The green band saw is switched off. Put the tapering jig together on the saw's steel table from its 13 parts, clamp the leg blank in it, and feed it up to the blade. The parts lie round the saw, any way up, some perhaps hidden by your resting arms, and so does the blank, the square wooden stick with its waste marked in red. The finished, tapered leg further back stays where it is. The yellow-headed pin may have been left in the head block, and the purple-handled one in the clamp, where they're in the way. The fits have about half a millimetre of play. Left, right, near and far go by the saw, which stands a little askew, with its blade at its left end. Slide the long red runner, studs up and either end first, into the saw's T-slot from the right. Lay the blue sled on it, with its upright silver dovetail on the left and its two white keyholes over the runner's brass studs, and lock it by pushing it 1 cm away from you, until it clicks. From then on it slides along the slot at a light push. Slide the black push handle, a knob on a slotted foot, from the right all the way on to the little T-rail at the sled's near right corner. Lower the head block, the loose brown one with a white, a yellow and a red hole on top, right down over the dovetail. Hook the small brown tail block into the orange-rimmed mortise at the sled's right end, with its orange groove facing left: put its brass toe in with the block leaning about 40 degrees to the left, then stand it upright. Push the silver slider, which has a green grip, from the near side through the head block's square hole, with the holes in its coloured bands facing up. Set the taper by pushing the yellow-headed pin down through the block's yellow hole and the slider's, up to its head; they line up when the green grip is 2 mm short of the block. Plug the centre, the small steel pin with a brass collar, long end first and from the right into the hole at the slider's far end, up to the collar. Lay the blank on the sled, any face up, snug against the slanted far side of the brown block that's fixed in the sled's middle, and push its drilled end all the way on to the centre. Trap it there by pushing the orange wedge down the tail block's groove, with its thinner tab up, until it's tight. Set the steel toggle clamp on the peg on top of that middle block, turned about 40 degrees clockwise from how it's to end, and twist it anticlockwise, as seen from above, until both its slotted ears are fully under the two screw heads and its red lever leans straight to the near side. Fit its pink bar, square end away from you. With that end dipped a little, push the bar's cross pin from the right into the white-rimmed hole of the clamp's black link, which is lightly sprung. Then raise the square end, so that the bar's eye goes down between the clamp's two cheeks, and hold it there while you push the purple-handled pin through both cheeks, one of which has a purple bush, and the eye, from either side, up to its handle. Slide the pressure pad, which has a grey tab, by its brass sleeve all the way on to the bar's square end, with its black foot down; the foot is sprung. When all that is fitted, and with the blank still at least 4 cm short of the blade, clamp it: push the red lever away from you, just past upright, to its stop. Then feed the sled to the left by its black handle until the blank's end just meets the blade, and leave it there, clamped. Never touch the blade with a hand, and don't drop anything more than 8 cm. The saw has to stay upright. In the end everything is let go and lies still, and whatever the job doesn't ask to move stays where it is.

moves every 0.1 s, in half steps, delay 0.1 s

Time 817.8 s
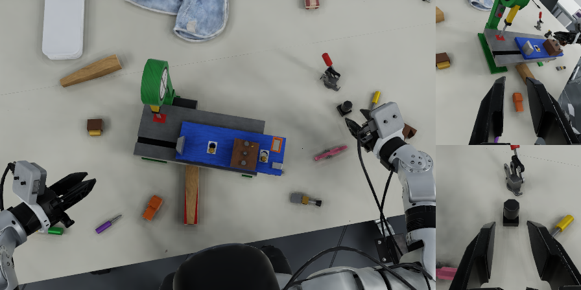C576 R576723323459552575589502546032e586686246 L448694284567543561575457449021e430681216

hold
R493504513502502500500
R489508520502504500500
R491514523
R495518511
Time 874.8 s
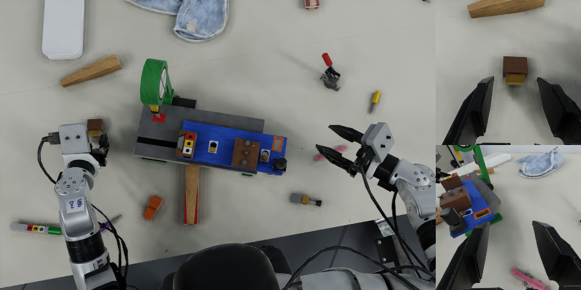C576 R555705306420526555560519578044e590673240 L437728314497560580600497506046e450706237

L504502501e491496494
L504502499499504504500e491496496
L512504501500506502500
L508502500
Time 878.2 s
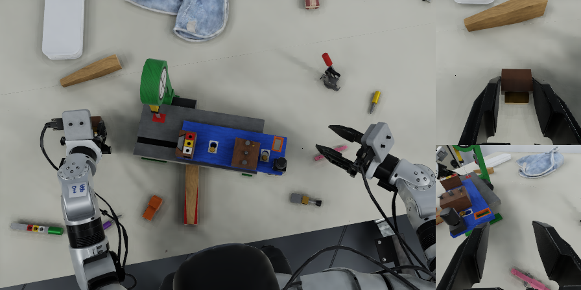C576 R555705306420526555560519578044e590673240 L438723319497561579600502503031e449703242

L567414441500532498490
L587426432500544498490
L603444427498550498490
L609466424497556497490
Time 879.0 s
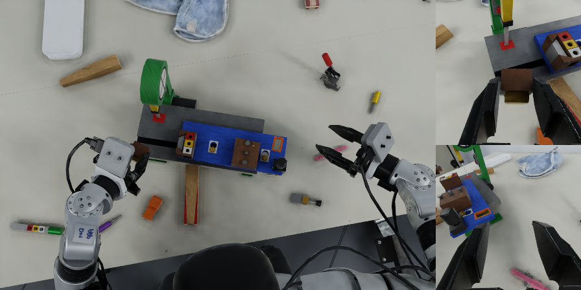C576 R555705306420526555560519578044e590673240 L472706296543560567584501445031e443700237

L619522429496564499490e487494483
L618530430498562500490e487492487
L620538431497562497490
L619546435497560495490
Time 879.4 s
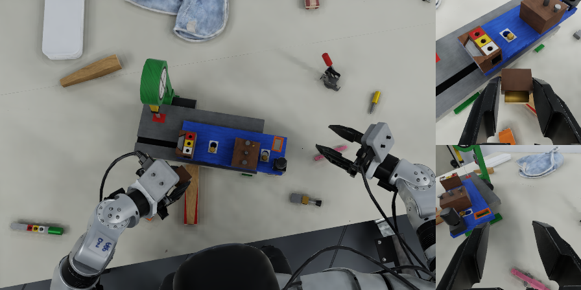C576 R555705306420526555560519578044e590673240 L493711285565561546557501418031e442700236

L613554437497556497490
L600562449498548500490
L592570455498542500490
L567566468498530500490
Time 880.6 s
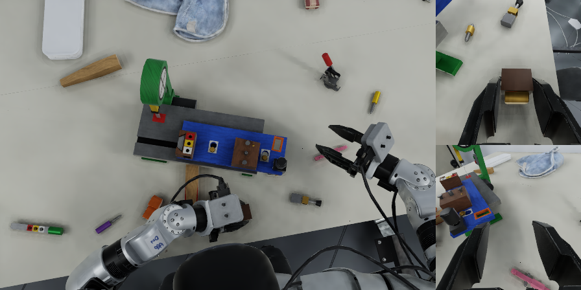C576 R555705306420526555560519578044e590673240 L517728272578561516520500402031e447704238

L502516502
L500512500
L500510500
L500508498
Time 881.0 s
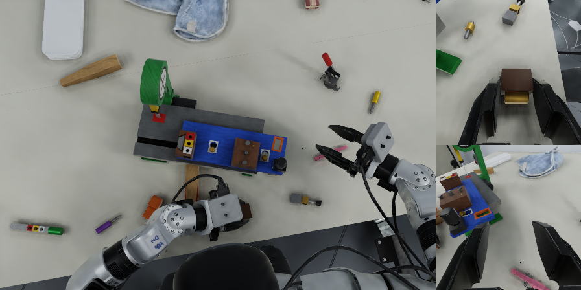C576 R555705306420526555560519578044e590673240 L517730273579560516520500402031e447704237

L498508498
L500508498
L500506498
L500504498
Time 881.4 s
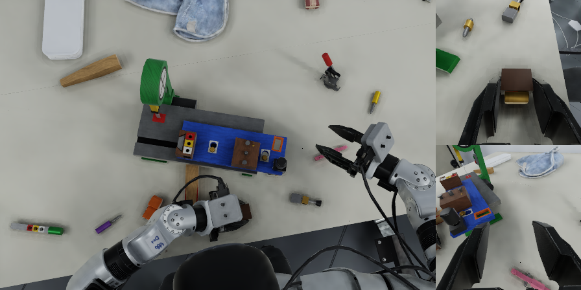C576 R555705306420526555560519578044e590673240 L517731273578560516520500402031e447704237

hold
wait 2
R485476495514492493500 L500500498500500498519
R470450489527486488500 L500500500500500498519
R446438486550472480500 L490492498500500500515
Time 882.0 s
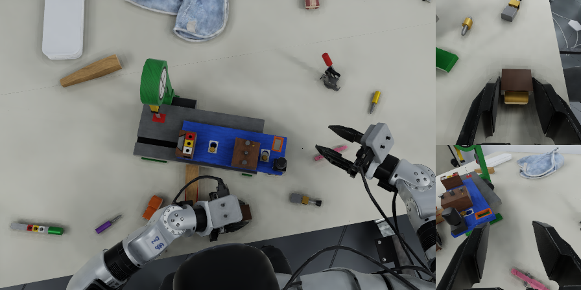C576 R553702305419526553557513581044e590672240 L518731272579559516520500402047e447704236

R430436484562464479500 L478488497
R425450479568460479500 L475482494
R427462471568460481500 L477478493
R428472465569458485500 L460460495497494497500
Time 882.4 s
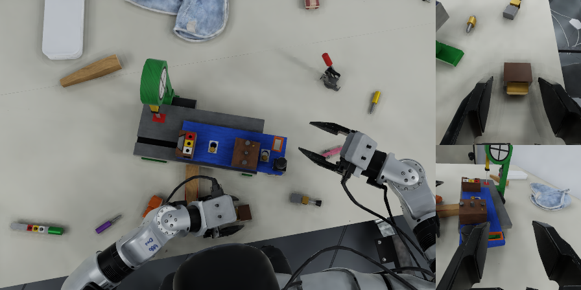C576 R540692302411518543537472589044e590673241 L514729272578560516520501402048e444702234

R430480457567458486500 L443440499497490495500
R433484452566456488500 L415426505494480492500
R434488448564456488500 L396420513492472488500
R437492443564452490500 L378430522491462486500
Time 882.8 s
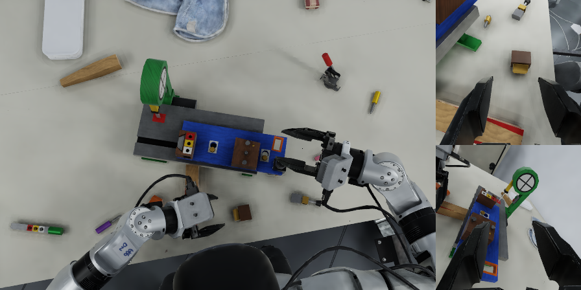C576 R528687295403510524512435575044e588680244 L499720272577560522531495405048e437696228

R442500438561452491500 L372434532491456484500
R448504433561450493500 L366446541491450484500
R452508432561450493500 L360452546493448484500
R459514429561448491500 L356462545493446484500
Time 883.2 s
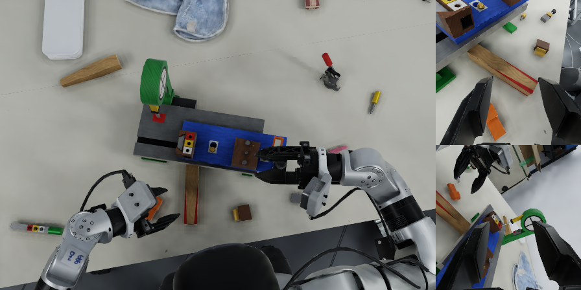C576 R518685285400510499491411544044e584687250 L476712277573556539556484419048e432688217

R463520428559446491500 L351466544493446486500
R471526430558446491500 L361470534492452488500
R475530431558444491500 L371472526492458488500
R484538435556444488500 L419482514495474493500
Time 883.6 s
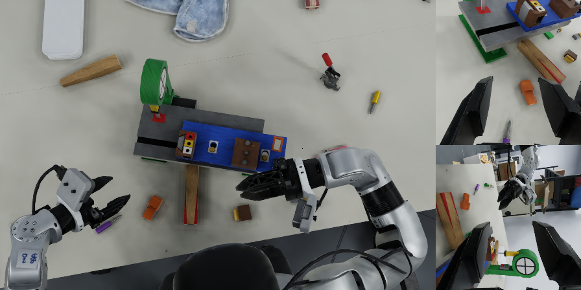C576 R512688273406521473478403503044e578691257 L452709283564554556575475438048e431685213

R489542438556444488500 L459488507498486498500
R496548444556444486500 L487492503
R501550451557444484500 L491492502
R507554459555444482500 L491492502
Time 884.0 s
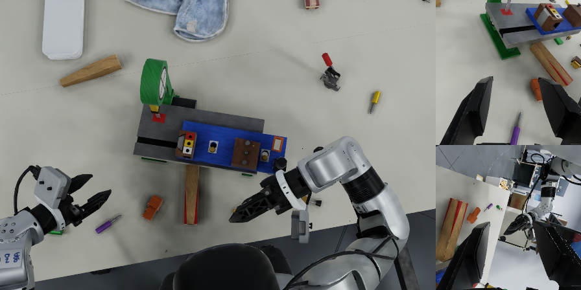C576 R511696264421541455476411461044e573691265 L448708283562553558577473442048e431684214

R508556463557446476500 L491492502
R509540477536462486500 L494494501
R513540487534460485500e506438530 L496496501
R521554499544458479500
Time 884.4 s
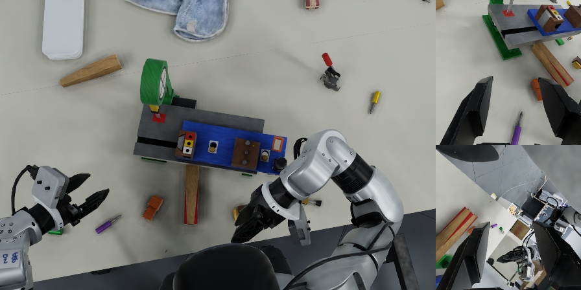C576 R512703260438561451482428433044e569685271 L447707284561553559578474443048e431684214

R521560505555450474500
R524560510556452472500
R528556523559454468500
R528552531559456468500
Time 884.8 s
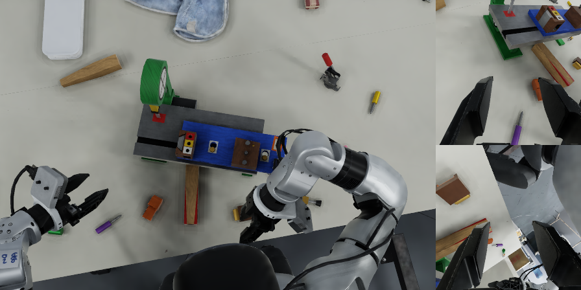C576 R516712262463585464495459409044e566677276 L447707284561553559578474443048e431684214

R524546538557458468500
R520542546557462468500
R513534542545470473500
R507528534534478479500
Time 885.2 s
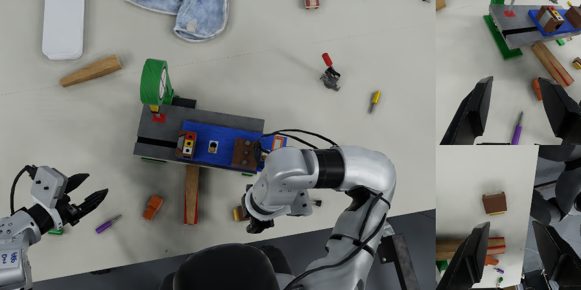C576 R519719269485598488513490401044e560671281 L447707284561553559578474443048e431684214

R503518521519488488500
R502508511510494494500e491486504
R501502506e498486502
R497500503
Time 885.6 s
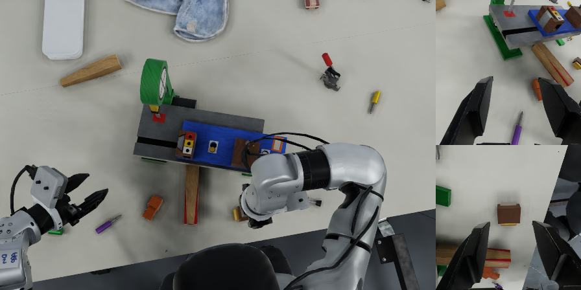C576 R520721271490599495517497402044e557670282 L447707284561553559578474443048e431684214

hold
hold
hold
hold
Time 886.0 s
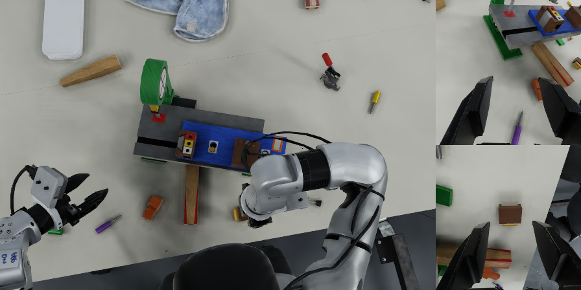C576 R519721271491599496518498402044e557669282 L447707284561553559578474443048e431684214

hold
hold
hold
R498514500
R496524499502500502500
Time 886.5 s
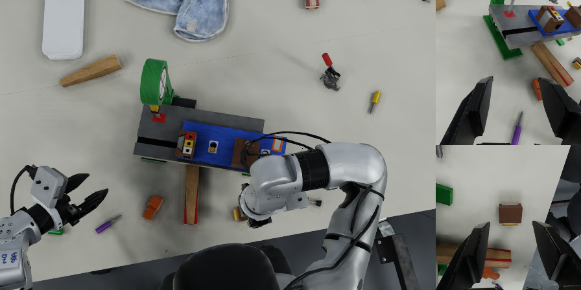C576 R519721271491599496519498402044e556669282 L447707284561553559578474443048e431684214

R496530499
R498522502e502496500
R498518502e500486502
R500518500
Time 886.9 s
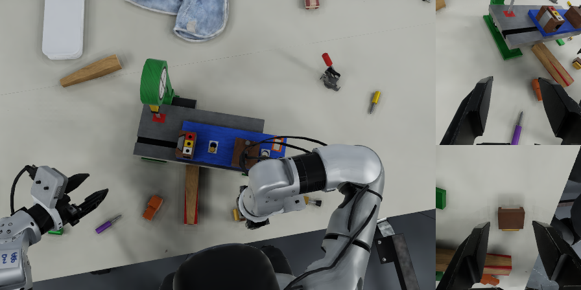C576 R518725271489599497518499402044e556671282 L447707284561553559578474443048e431684214

R502518498
R502516500
R500518498e498492502
R498516498e495488503
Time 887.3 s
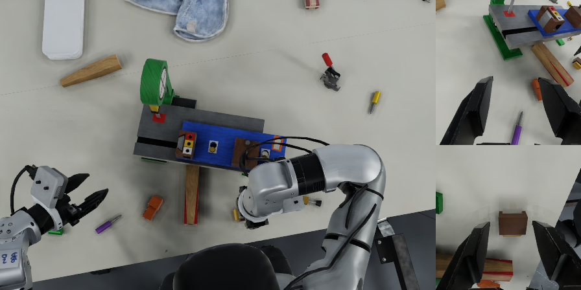C576 R518728271489599497518499402044e556670282 L447707284561553559578474443048e431684214

R500512498500500500460
R502508498498500500460
R502502500500500500470
R502502500500500500470
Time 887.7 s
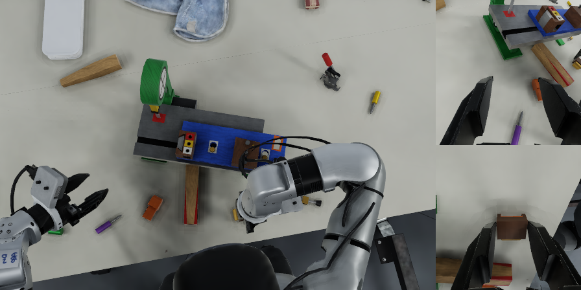C576 R518729271490599496519498402031e555669283 L447707284561553559578474443048e431684214

R502502500500502500470
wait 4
R502494500
R502484500
R502476500
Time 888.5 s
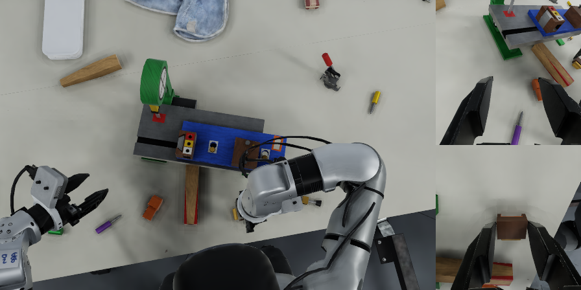C576 R518729271489599497518499402031e556668282 L447707284561553559578474443048e431684214

R500472498
R474466480492506517490e509472496
R449458462484512533490e518480494
R415442452478520552490
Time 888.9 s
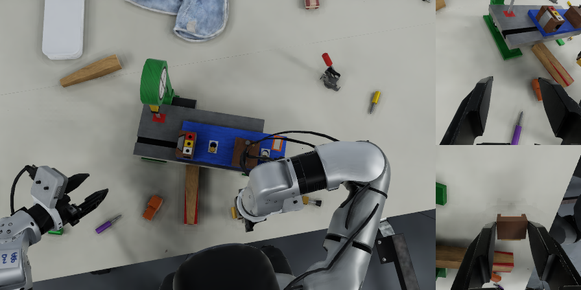C576 R515723270481598495515498401031e557665282 L447707284561553559578474443048e431684214

R389428454477524565490
R381410471478530569490
R385398484478532569490
R395386503476538568490
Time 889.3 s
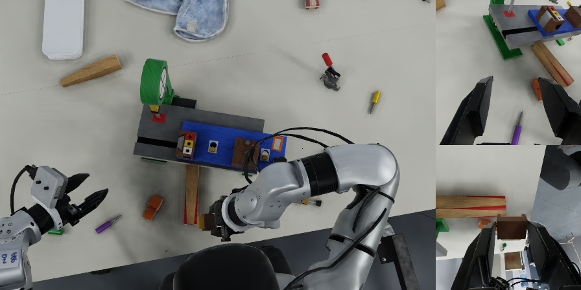C576 R496710264444583491501489401031e560664281 L447707284561553559578474443048e431684214

R404378515475542566490
R422372536473548564490
R434368547472552561490e507520497
R454370566469556556490e509522496
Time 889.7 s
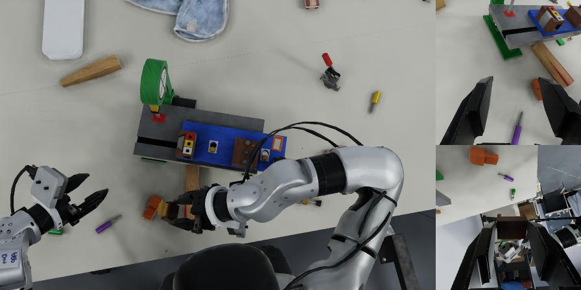C576 R482691269417555501480472406031e562666280 L447707284561553559578474443048e431684214

R467372574465558554490
R489382592462562549490
R503392597459562546490
R522410601456562541490
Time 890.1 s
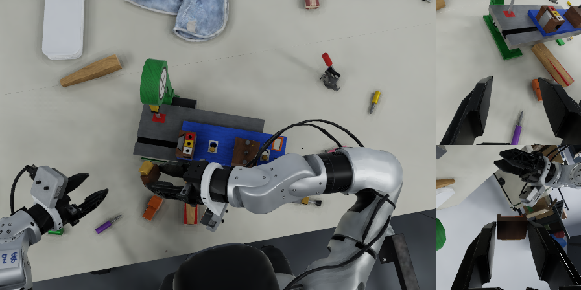C576 R478672282408533523461445426031e563668280 L447707284561553559578474443048e431684214

R536422605452562538490
R550442604447560533490
R559454604446560531490
R568474597442558528490
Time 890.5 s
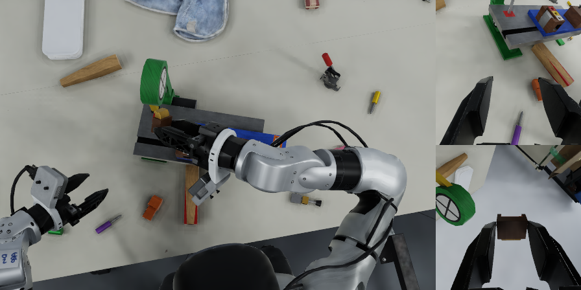C576 R484662300416527548453420463031e565669279 L447707284561553559578474443048e431684214

R574488591441556526490
R578504579437552523490
R581512570437550523490e507512495
R582526555434548522490e510516494
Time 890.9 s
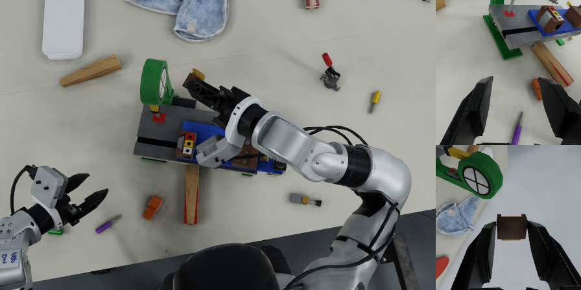C576 R497663315431539561458410511031e567670277 L447707284561553559578474443048e431684214

R581530543434546522490
R578538526432542521490
R578546518431540523490
R571554502429536525490
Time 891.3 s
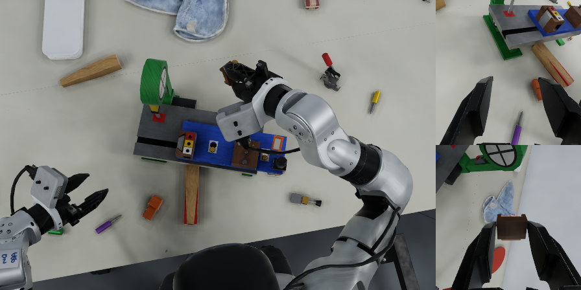C576 R511672322442558557477421557031e569672276 L447707284561553559578474443048e431684214

R568554491429532525490
R559556476428528527490
R555558467430528529490
R548564453431526534490
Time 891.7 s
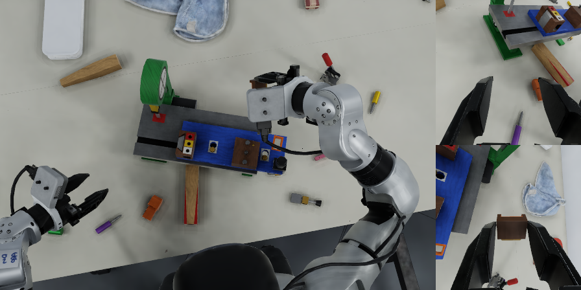C576 R522685320443573537500455589031e573676272 L447707284561553559578474443048e431684214

R543566446432524536490e536526457
R532564442445522535490e536532449
R521560443456520533490
R510542455476516525490
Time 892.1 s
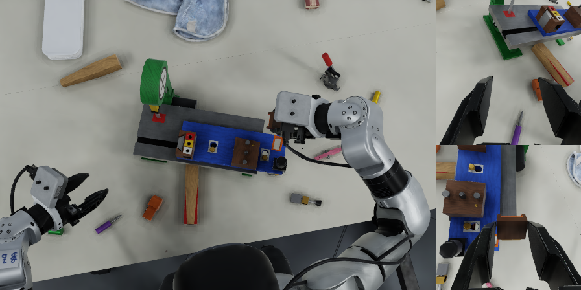C576 R530702309434573517520495598031e578682264 L447707284561553559578474443048e431684214

R505524470490512518490
R501502488500506510490
R498492498503502507490
R498490502
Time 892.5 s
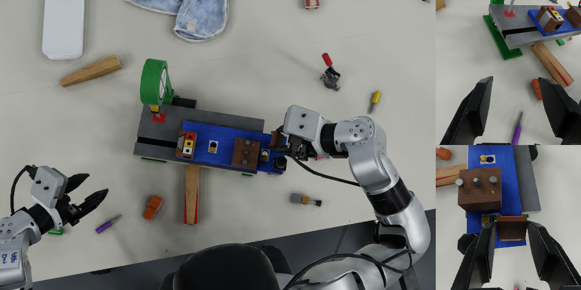C576 R531706306429569517526503597031e580687259 L447707284561553559578474443048e431684214

R498492500
R500492500
R500492500
R500496500
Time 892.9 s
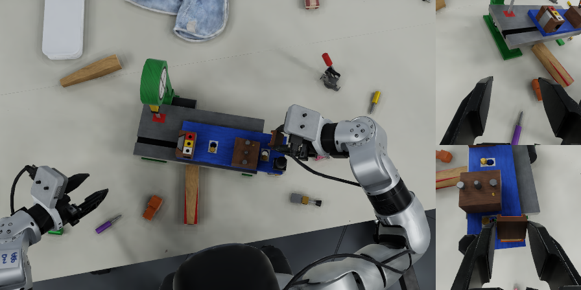C576 R531705306429568517526503596031e580687259 L447707284561553559578474443048e431684214

hold
hold
hold
hold
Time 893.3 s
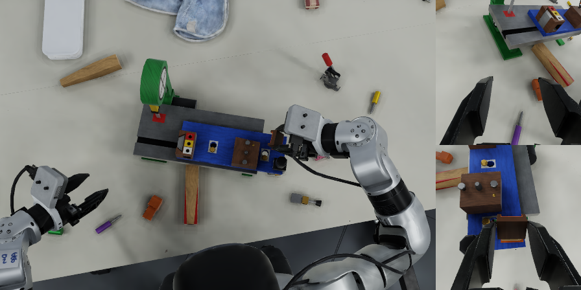C576 R531705306428568517526502597031e580687259 L447707284561553559578474443048e431684214

hold
R502504502502498498490
R502506502504496499490
R502506502
R502506502
R502504502
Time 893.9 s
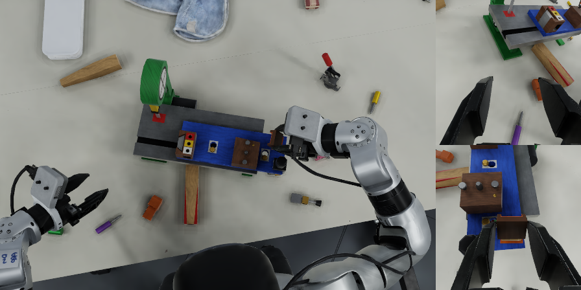C576 R531705306428567517524500597031e580687258 L447707284561553559578474443048e431684214

R502504502
R502504502
hold
hold
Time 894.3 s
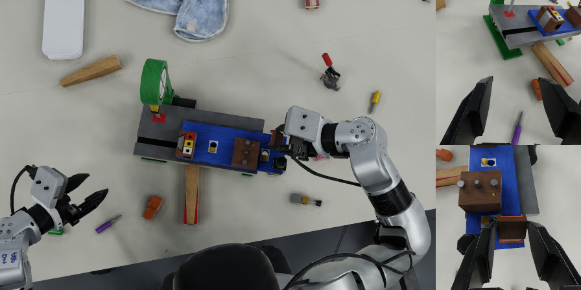C576 R531706306428568518524500597031e580688258 L447707284561553559578474443048e431684214

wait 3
R498502500
R498506500
R498510500
R500512500498502500490
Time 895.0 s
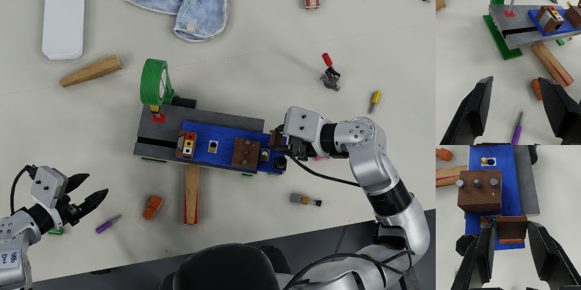C576 R530706306428567517523500597031e580688258 L447707284561553559578474443048e431684214

R500514500
R500514500
R502512500
R502508498
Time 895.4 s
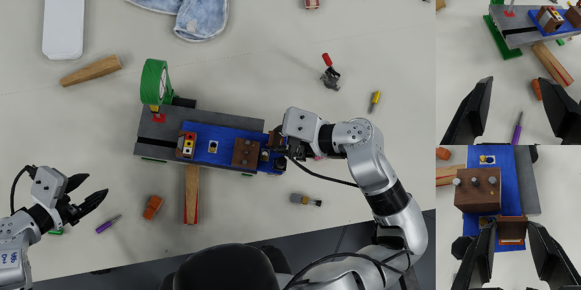C576 R530708306428567517524501597031e579689258 L447707284561553559578474443048e431684214

R502504498
hold
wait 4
R502502498501500513490
R506502499506502526490
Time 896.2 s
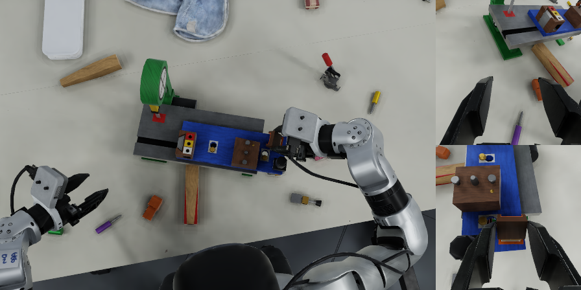C576 R531708306427566518524500597031e579690257 L447707284561553559578474443048e431684214

R506502499508502537490
R508502502508502539490
R506502499506500538490
R506502499508500537490
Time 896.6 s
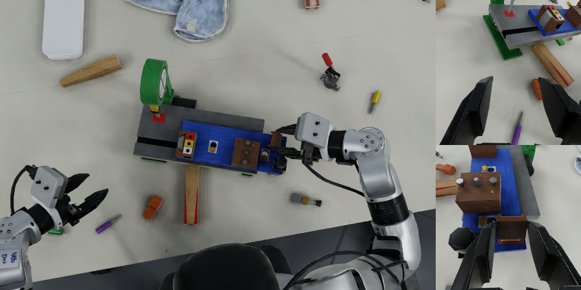C576 R532708306414547521524501597031e578696251 L447707284561553559578474443048e431684214

R508502500508502537490
R508504500508502539490
R508504500508500539490
R509504498508500537490e485516493
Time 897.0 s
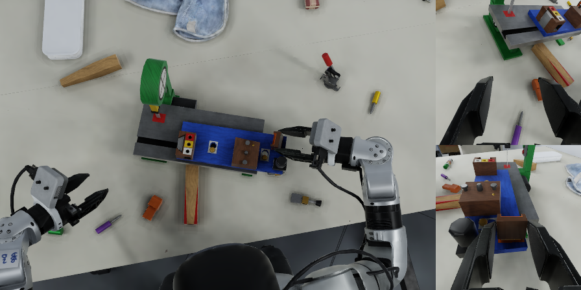C576 R533709306406524523524501597031e574702248 L447707284561553559578474443048e431684214

R507504497506500536490e486512497
R507504497506500538490
R504504499504502526490
R502504500502500511490
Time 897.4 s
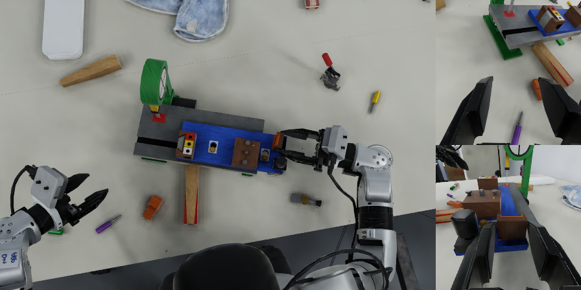C576 R534709305403502524524502597031e571704247 L447707284561553559578474443048e431684214

hold
hold
hold
hold
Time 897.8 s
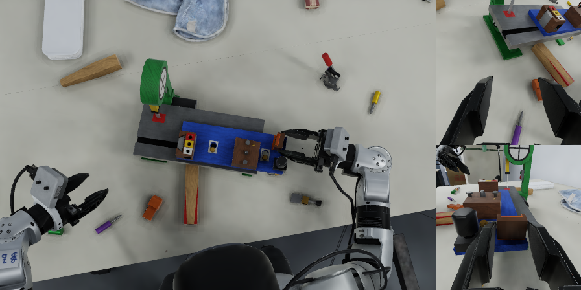C576 R534709305403501524524501597031e571705248 L447707284561553559578474443048e431684214

hold
hold
hold
R500502500498500500514 L515504487509518504500
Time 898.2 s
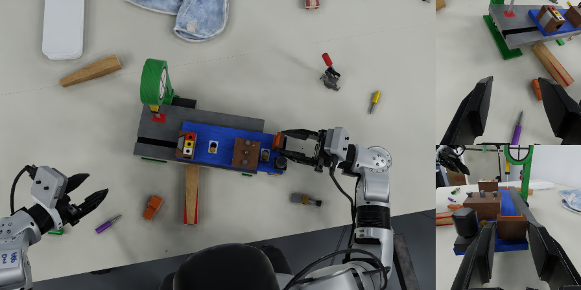C576 R535709305403501524524502597031e571705248 L447707284561553559578474443048e431684213

R500502500498502500509 L530506474519536508500
R511502496500500500506 L557508468527556514500
R519492490506496501500 L575506466533568518500
R529490490e523482499 L579514460533574526500
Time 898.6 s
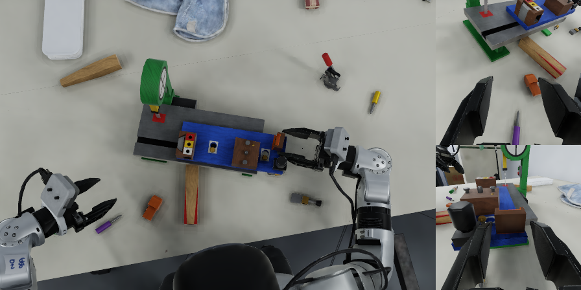C576 R536711305403503525525504597039e572704247 L456708279573550547560488421048e431686213

R533490491e525478498 L571520457532574532500
R544478498491510502500 L548532453523570542494
R556468505481522502500 L527540453519566552494
R571460512474530498500 L489548457508554563491e486454507
